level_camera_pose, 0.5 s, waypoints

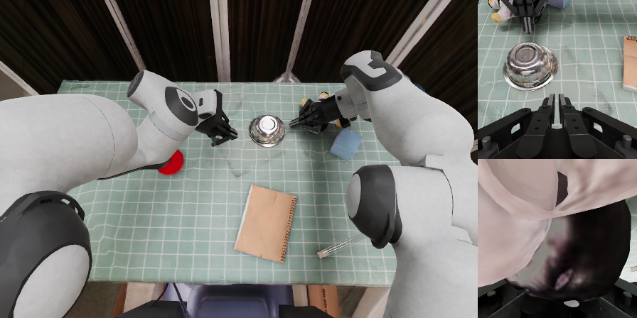R 196 789 441, -78 63 -7, 11 3 -99, 2. L -21 723 367, 62 78 2, 1 2 -100, 7. Camera 826, 0 93 37, 100 0 0
R549697360422563493511503401002 L495681342562578502501502400007

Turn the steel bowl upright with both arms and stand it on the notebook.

R551699361423563493509500400000 L500696356578563506508500400000
